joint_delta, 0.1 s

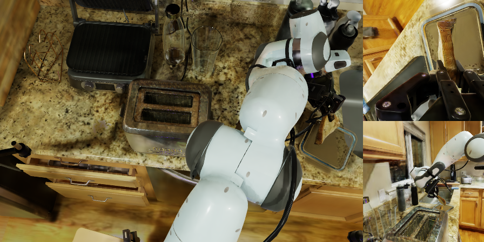R joints -14 53 -4 -64 -35 101 30, 630 -343 126, -39 -52 -76, 43 63 -65, 16. Camera 93 -14 1056, 40 11 -91, 26 -97 0

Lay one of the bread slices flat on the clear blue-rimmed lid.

R519529468491425528482484
